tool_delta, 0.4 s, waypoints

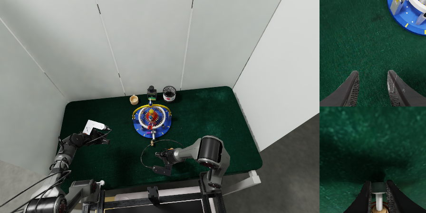R 48 1026 293, 7 96 28, -98 1 22, 17. L -317 864 367, 21 82 53, 95 -4 -31, 33. Camera 1051, -1 85 53, 100 1 0

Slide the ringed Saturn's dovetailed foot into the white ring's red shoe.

R485532459479487473485 L522603529449476488519
